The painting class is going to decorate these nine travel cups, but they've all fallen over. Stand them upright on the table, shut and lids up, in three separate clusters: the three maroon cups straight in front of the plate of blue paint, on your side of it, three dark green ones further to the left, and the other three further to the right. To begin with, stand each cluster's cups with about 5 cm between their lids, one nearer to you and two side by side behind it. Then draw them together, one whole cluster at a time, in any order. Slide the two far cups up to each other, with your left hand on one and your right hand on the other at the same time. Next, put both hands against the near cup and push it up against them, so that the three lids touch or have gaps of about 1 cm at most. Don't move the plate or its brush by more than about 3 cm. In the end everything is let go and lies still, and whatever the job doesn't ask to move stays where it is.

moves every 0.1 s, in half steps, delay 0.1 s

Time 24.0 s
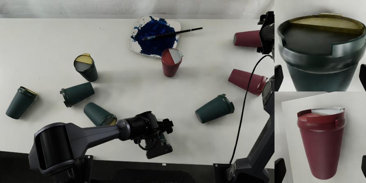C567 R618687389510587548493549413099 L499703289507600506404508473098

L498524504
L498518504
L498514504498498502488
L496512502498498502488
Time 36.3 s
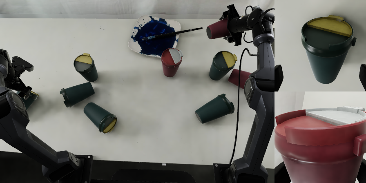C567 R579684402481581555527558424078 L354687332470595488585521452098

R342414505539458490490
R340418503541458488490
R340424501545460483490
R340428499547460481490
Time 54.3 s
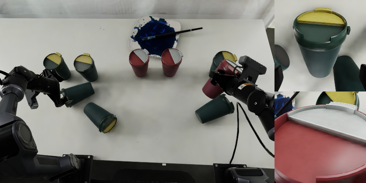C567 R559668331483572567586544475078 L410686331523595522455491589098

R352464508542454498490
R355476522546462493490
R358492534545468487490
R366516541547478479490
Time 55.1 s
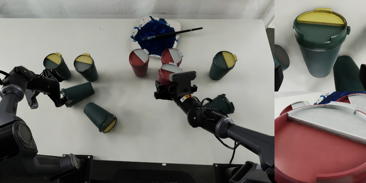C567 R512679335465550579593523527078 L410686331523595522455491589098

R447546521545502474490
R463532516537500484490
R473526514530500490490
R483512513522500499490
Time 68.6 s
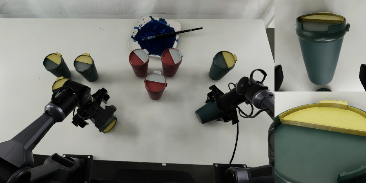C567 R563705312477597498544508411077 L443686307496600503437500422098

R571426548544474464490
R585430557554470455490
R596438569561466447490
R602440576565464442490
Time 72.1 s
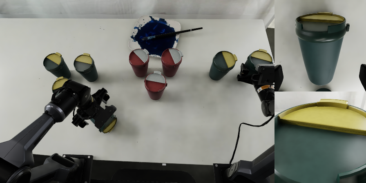C567 R608695359507534594600499493090 L443687307496600503437500422098

L496584504
R497492486 L496580502
R496486472 L496572500
R495480444494500500500 L496562498
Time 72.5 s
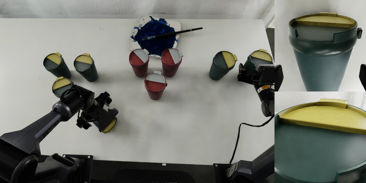C567 R609695358508534594600499492099 L443698308497600503437500423098

R490472422488500497500 L496554496
R487480417471506492500 L496542494
R488494419455512486500 L496534494
R490480436451514477500 L496524494
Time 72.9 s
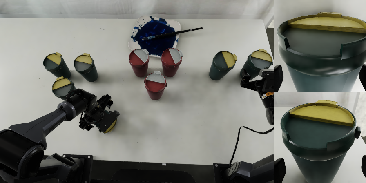C567 R609691348512541590599494490099 L443704308497600503436501423098

R487458455454514470500 L496518492
R479414485472506465500 L496514492
R473376512486496463500 L496514492
R468352530496488464500 L496514492496498502492
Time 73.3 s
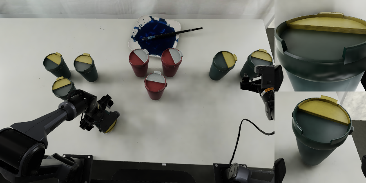C567 R606682342525557578596475488099 L443705308497600504436501423098

R468346534500482466500 L496514492496498502492
R477358527496480470500 L496510494496498502490
R485370523490478472500 L498506496498498500494
R491400513485478481500 L500502498500500500471
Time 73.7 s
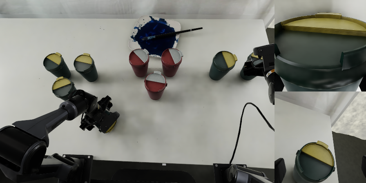C567 R603658349528553580590456497099 L442707307496600502437499423088

R498422504483480485500 L500500498500500500473
R500456498489488491500 L500500500500500500482
R500480494494494496500 L500500500500500500482
R500496494 L500500500500500500482
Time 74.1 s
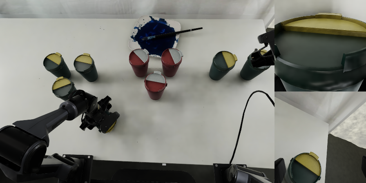C567 R602646351524556579585449510099 L442707307496600502437499423078

R502496496
R502494498
R502494498
R500496498
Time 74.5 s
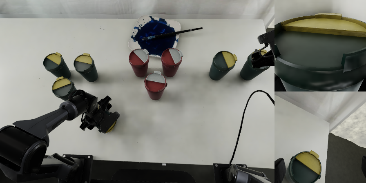C567 R602647350524557579585449510099 L442707307496600502437499423078

hold
hold
hold
R500496500
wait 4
L506484500
L514468499500498498490
L540448502504492492490
L564430506505488486490
L604426504507480476490
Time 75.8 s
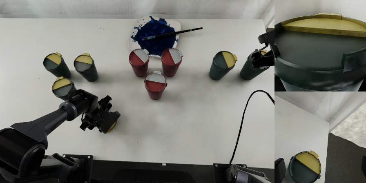C567 R602646350524557579585449510099 L445704307497600502438499421078

L632426499506474468490
L652434492502470462490
L662440487500468460490
L665446483498468458490
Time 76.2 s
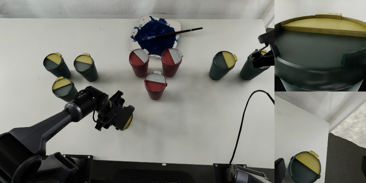C567 R602646350524557579585449510099 L464695306511599504450509414078

L667454481496468458490
L669460485496468458490
L674462490496466456490
L676464500497466454490
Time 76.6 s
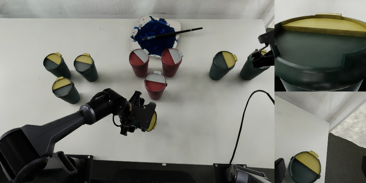C567 R602646350524557579585449510099 L489691302528596504467514407078

L679466506499466454490
L679466520501468452490
L678468528503468452490
L676466538507470450490
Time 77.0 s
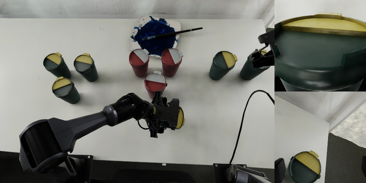C567 R602646350524557579585449510099 L515690302545589509487517402078

L675464544509470449490
L673460553509472447490
L671456557509472445490
L669452559509474443490
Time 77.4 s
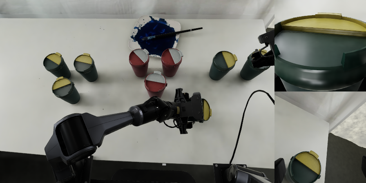C567 R602646350524557579585449510099 L541692308561577520506520402078

L667448559509474441490
L666442561506474436490
L666438561506474432490
L649438558504476432490
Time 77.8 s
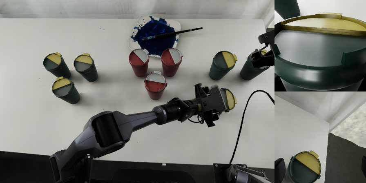C567 R602646350524557579585449510099 L566693318575559531525519405078

L635440553504476432490
L606448542503480438490
L586454535501482442490
L559470523501488452490
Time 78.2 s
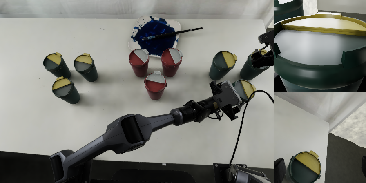C567 R602646350524557579585449510099 L586694326584536541540509409078

L543486516502492462490
L526494505503496474490
L516502499503498484490
L510500493502500492490
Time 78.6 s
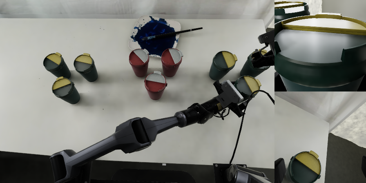C567 R602646350524557579585449510099 L593694329587520546546501411078

L508500494
L506500492
L506498492
L506498492
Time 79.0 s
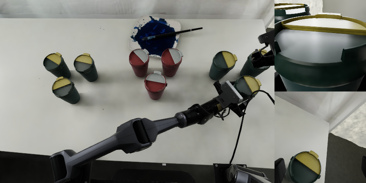C567 R602646350524557579585449510099 L593695330587517546547500412078

L506498492
L506498492
L504500492
L504500492
L504500494
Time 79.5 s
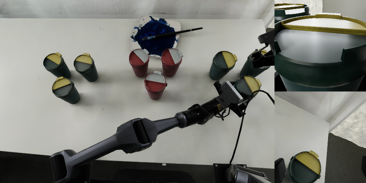C567 R602646350524557579585449510099 L593695329587517546547500412078

L502500494
L502500494
hold
hold
hold
